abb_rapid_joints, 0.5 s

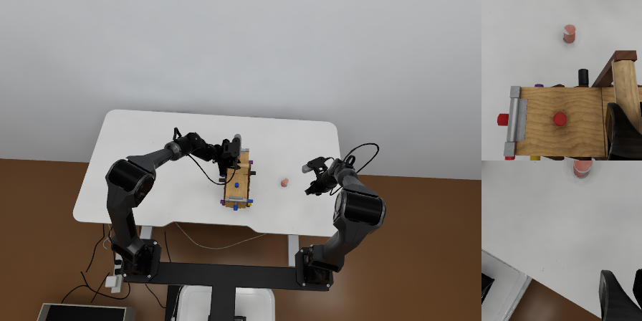R joints -10 93 -43 16 40 -53, 273 -318 192, 11 16 -98, 50 -86 -9, 20. L joints -28 108 -68 -54 43 101, 334 -14 249, 1 -62 -78, -100 0 -1, 16. Camera -146 -27 1200, 47 0 -89, 5 -100 2
T_ROB_R: MoveAbsJ [-10.4,93.2,-43.5,15.7,39.9,-53.0], vmax, fine, tool0;
T_ROB_R: g_MoveTo 19.9;
T_ROB_L: MoveAbsJ [-28.1,107.6,-68.3,-53.9,43.1,101.3], vmax, fine, tool0;
T_ROB_L: g_MoveTo 15.5;

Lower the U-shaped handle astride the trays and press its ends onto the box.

T_ROB_R: g_MoveTo 20.8;
T_ROB_L: MoveAbsJ [-27.8,111.5,-66.5,-56.3,41.3,105.9], vmax, fine, tool0;
T_ROB_L: g_MoveTo 0.0;
